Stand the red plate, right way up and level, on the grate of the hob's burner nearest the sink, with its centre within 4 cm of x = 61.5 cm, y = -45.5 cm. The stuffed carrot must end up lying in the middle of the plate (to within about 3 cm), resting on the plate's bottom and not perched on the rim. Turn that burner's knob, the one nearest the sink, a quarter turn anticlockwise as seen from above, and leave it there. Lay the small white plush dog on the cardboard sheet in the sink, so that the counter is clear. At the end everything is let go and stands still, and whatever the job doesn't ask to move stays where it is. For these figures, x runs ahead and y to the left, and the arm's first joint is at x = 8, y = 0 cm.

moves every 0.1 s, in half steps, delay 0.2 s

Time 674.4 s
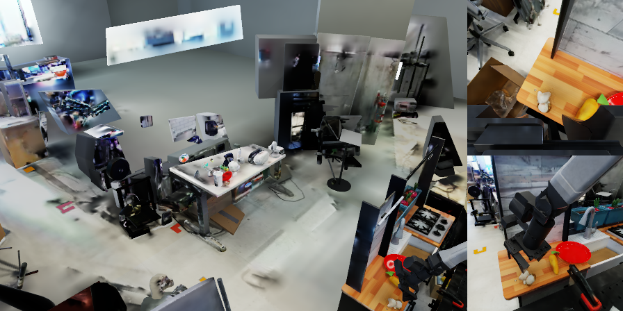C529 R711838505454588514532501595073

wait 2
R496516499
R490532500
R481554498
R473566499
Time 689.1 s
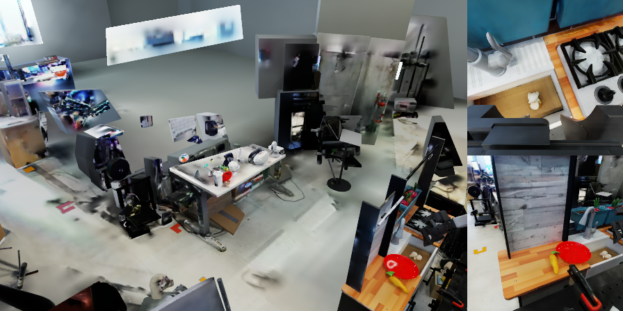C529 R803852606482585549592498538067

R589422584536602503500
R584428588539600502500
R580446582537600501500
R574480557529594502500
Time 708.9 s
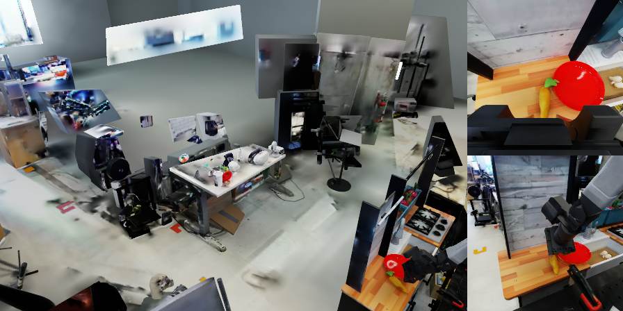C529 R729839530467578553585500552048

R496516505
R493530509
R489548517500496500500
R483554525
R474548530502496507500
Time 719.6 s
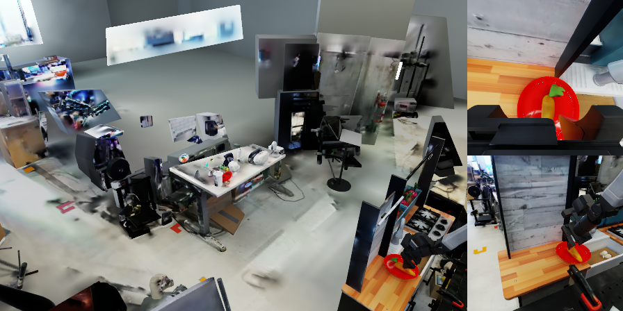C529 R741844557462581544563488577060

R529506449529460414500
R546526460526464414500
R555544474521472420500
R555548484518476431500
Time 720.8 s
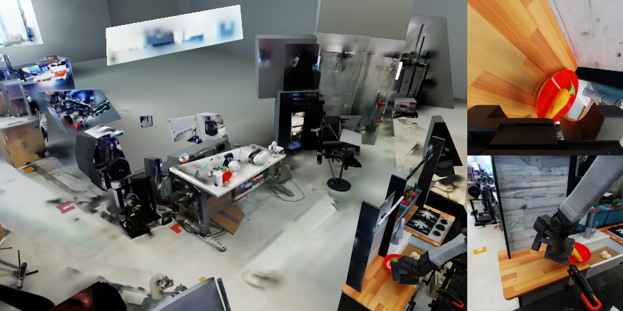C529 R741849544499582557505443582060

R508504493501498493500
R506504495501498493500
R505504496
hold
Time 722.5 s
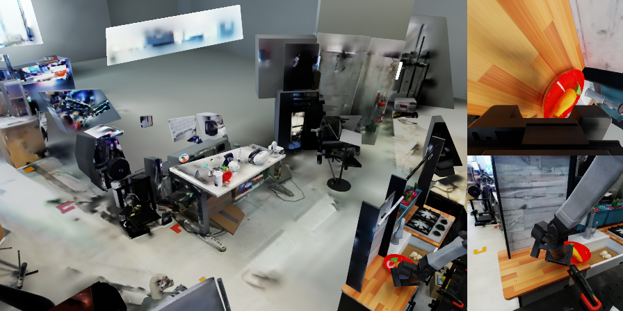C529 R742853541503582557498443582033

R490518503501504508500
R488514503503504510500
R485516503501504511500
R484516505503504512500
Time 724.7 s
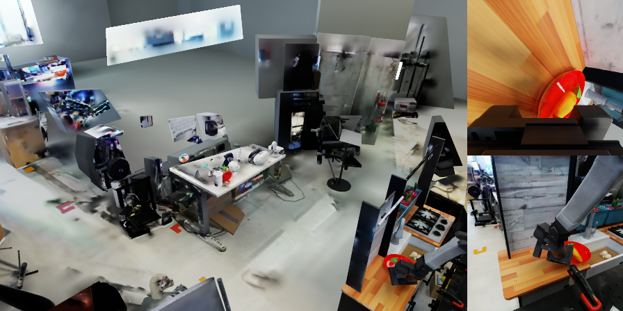C529 R742856546505581558499442581034

R490510510495500509500
R490510510495500509500
R491510508497502508500
R493508509498502509500
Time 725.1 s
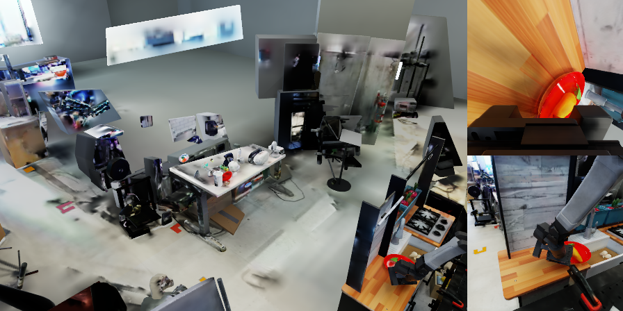C529 R742856546504581558498442581034

R494504505
R496502502
hold
hold
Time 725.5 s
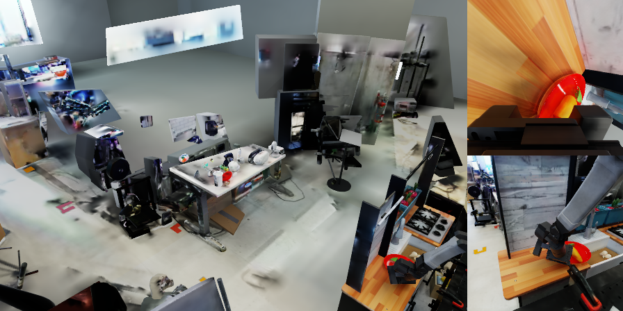C529 R741857548501582557501443582034

R504500498
R506500499500500497466
R504500498500500497466
R502494507506502499480
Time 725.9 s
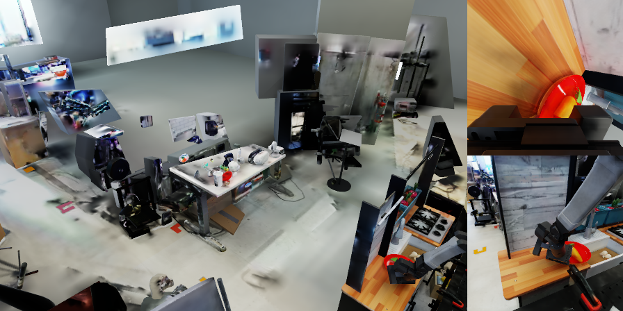C529 R740858547500583556501444583027

R495484519512502501500
R497484518512502501500
R497484518512502501500
R495484516512502501496
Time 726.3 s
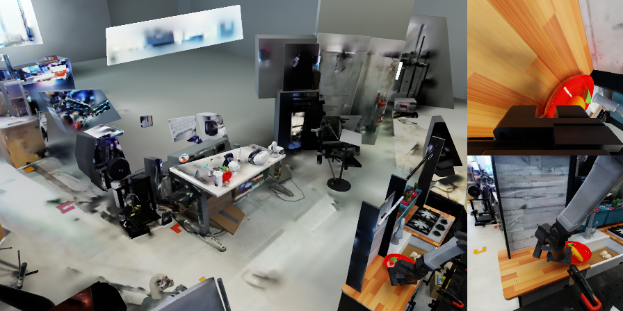C529 R742859545501585553500447585004

R495484516512502501496
R495484516512502501496
R495484516512500501496
R495484516512500501496
R495484516512500501496
R495484516512500501496
R495484516510500503496
R496474512512500501496
R499464507512500501496
R504450495513500503496
R509436485514500501496
R509428469512500501497
R503426460509500505497
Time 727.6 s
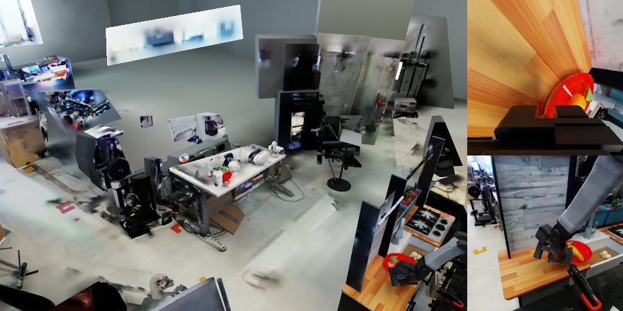C529 R744859545502583555500445583003

R496436456508500506497
R497448458505500506497
R498462470
R500470480
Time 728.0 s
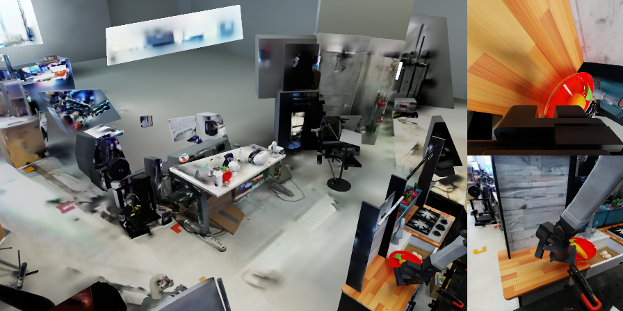C529 R746852542502581559500441581003

R495472486
R495472486
R495472486
R495472486
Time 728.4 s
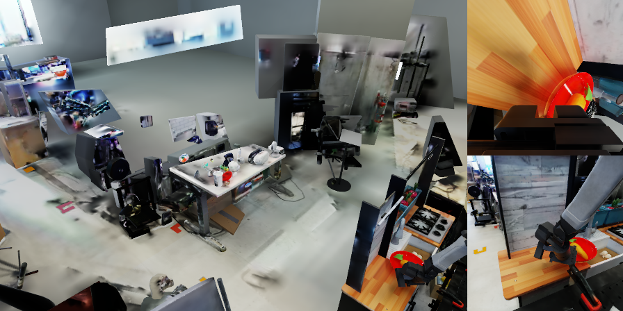C529 R747851540502580560500440580003

R494474488
R496482489
R506494492
R514504495498500493497
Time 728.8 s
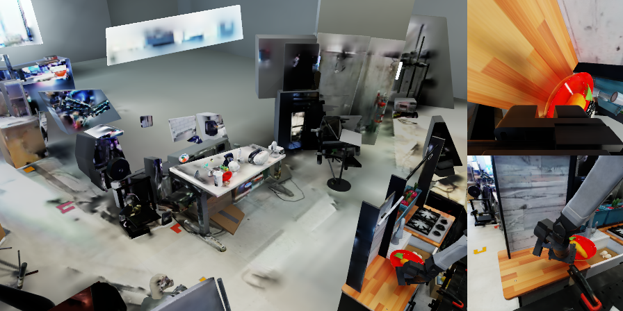C529 R745848540499580561503439580003

R515506497496500492497
R511506499498500493497
R506506499
R502504501
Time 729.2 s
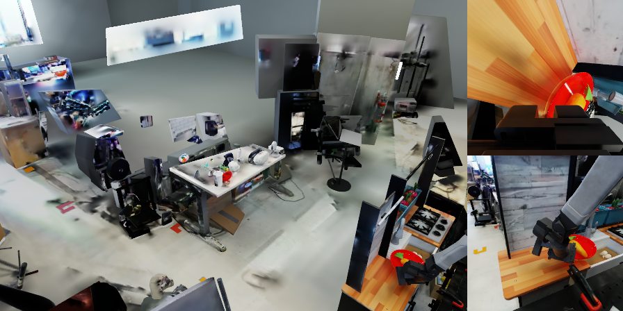C529 R745847539501580560502440580003

R499504502
R499504502
R498504503
R498504503
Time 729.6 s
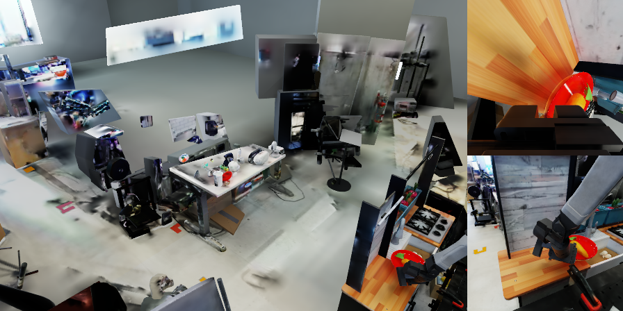C529 R746847538502580560501440580003

R496504502
R496504502
R496504502
R498504503
R499504502
R500504500
R498504499
R500504500
R500504500
R503504500
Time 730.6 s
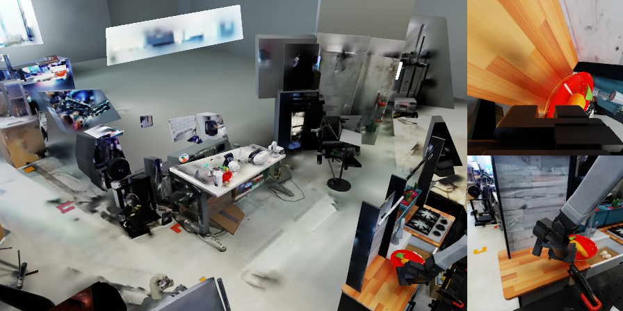C529 R745847539501580560501440580003

hold
hold
hold
hold
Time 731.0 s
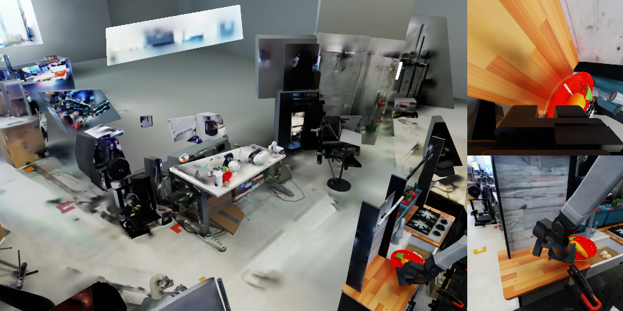C529 R746847538502580560501440580003

R507490498499506502497
R515480497496510502497
R532460497489520501497
R547438498483528502497
R570420521481534505497
R580408544481534511497
R593424569485526509497
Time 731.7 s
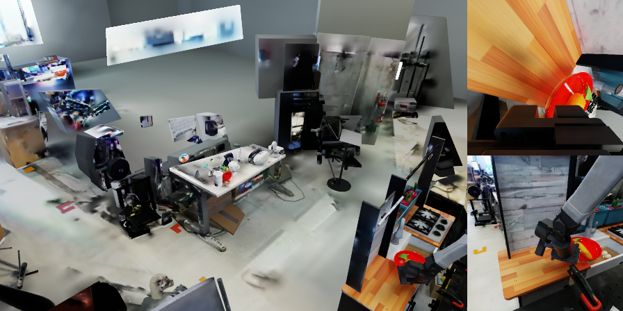C529 R751846538508582557506443582003

R607452580488516506497
R611480586487506500497
R603492592489500501497
R583488605495496506497
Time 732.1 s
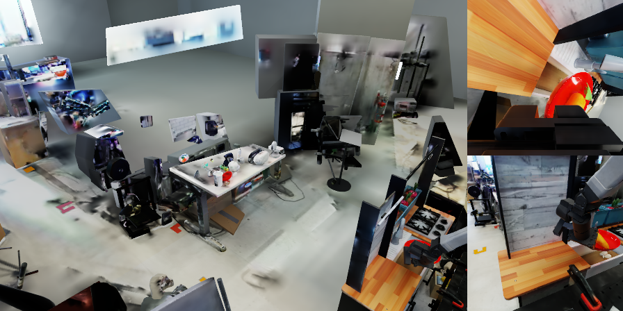C529 R766836552515584552523446581003

R570480615499492512497
R567482620501492511497
R567484623501490511497
R557488625503486512497
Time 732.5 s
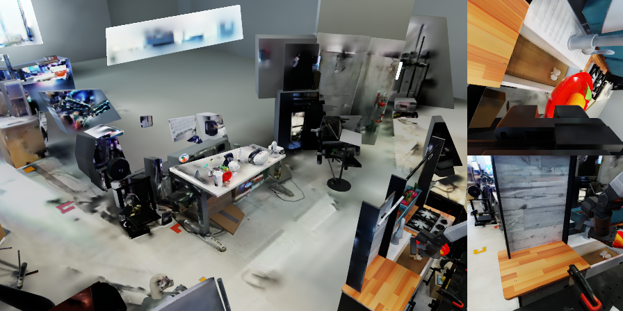C529 R785837567521586546526449582003

R549498629504480511497
R544512623501468508497
R543520614499458507497
R542522613499452507497
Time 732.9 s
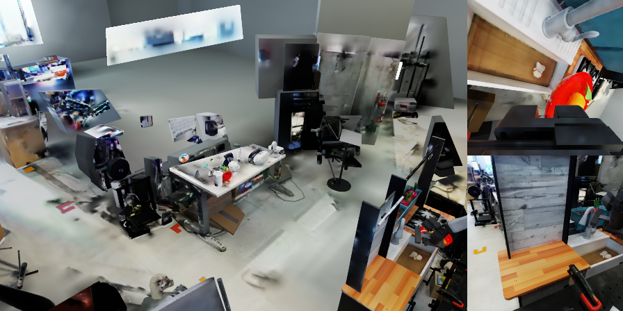C529 R799836586519586548528449581003

R540520622501450508497
R535518628504450508497
R533516631504448508497
R528514620504450508497
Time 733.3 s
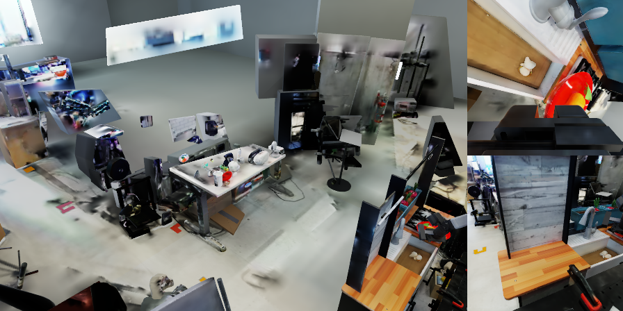C529 R811841602512587547516452586003

R527514609504452508497
R520514586499456507497
R514516567496460505497
R505516542494466505497
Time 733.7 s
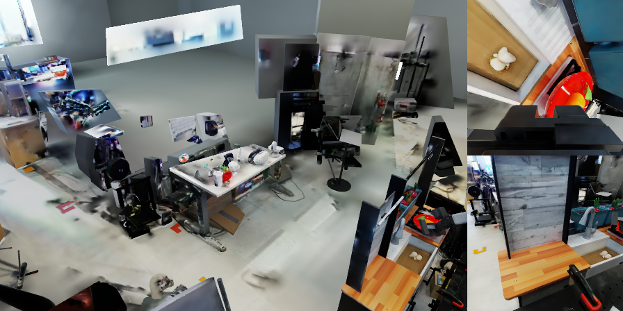C529 R820844621502586551502449586003

R499516527494472505497
R491512511492480507497
R488508503495484506497
R488504499497488508497
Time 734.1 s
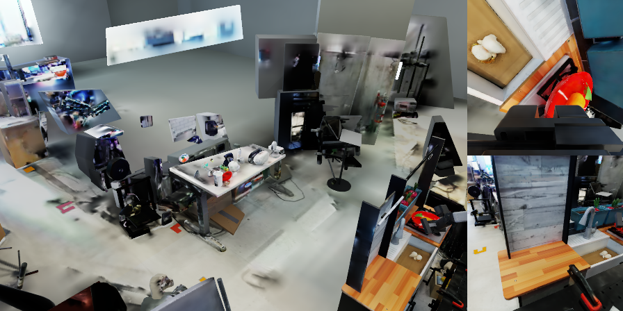C529 R823846629497586551492449586003

R488502499497490508497
R490502500497492508497
R491502498498492506497
R494500501498494506497
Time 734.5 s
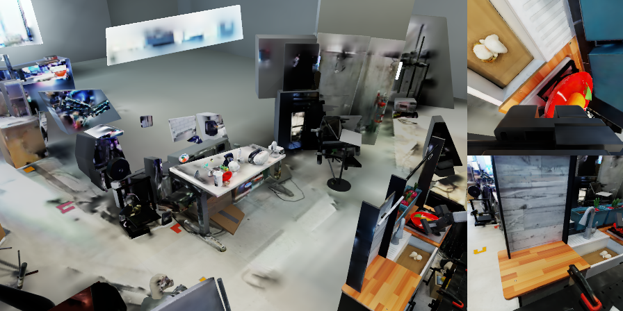C529 R823846629495586550489450586003

hold
hold
R500496503
R498494503
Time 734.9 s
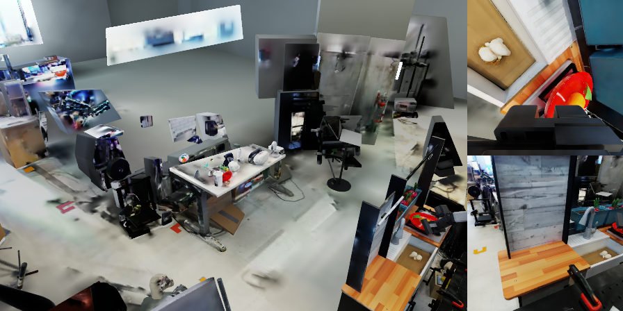C529 R822847629491587548488451586003

R496494505
R498496503
R498496503
hold
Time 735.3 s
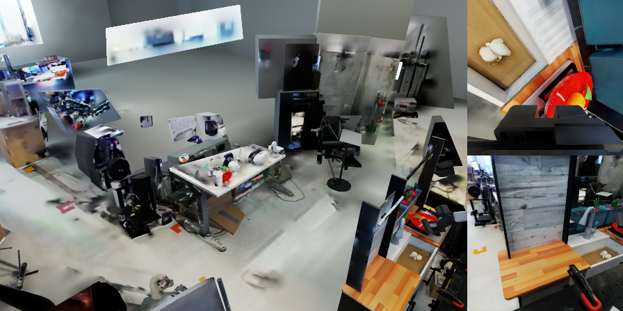C529 R822847629491587548488451586003

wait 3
R498504503
R498510506
R497514508
R498522503
R497528500
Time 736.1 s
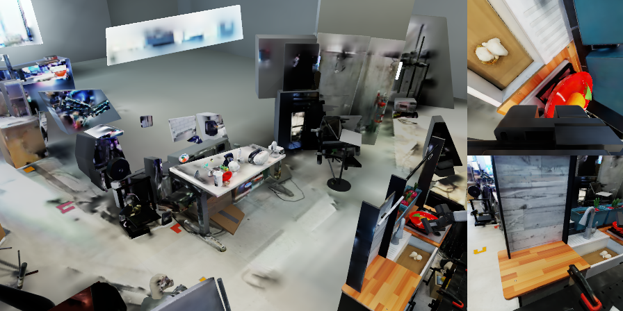C529 R822846631491586550489450586003

R498528499
R501528498
R502528497
R501524496
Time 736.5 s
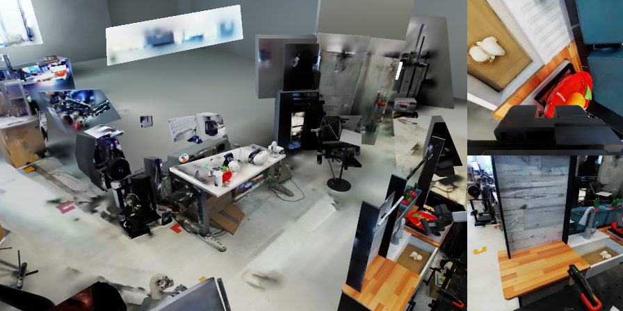C529 R821848632491586550489449586003

R500524497
R500526497
R501526496
R502524494
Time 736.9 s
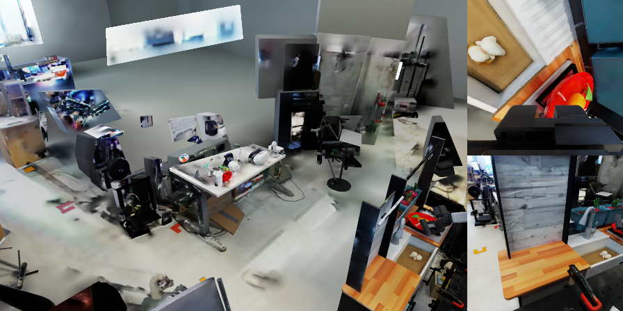C529 R821850632491587549488450586003

R501520496
R501520496
R502518494
R502518494
R502518494
R502516494
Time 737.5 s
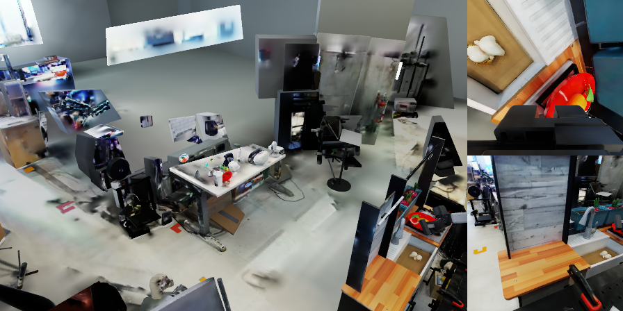C529 R821851632491586549488450586003

R502514494
R500500500500500500497
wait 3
R500500500500500500540
R500500500500500500540
R500500500500500500540
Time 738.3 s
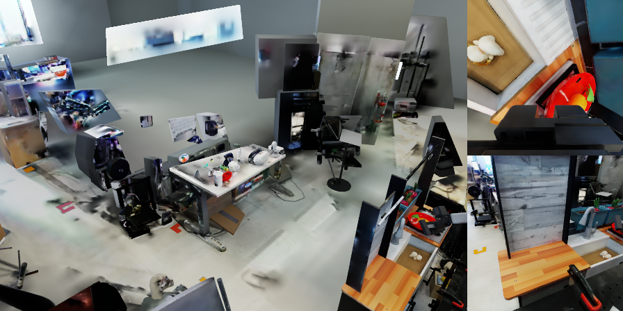C529 R821851632491586550489450586007

R500492503500500500529
R499488504503500500511
R499490502500500500506
R501494496
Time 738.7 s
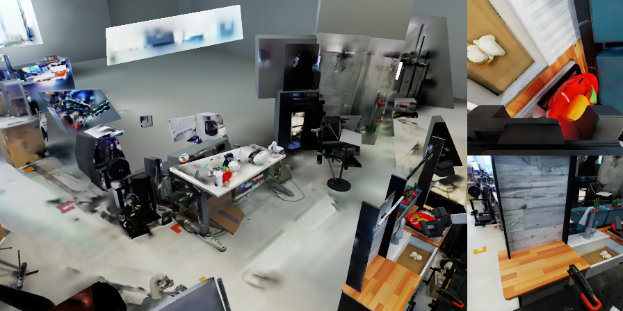C529 R821852633491586550489449586058

R501496496
R501496496
R501496496
R501496496
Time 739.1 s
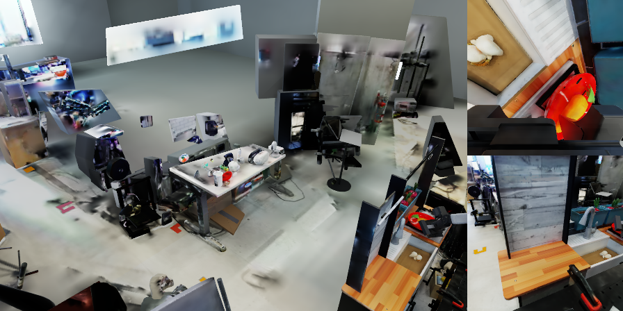C529 R821852633491586550489449585060

R501484496
R501474496
R502462491
R503450487
R503430482
R504410485
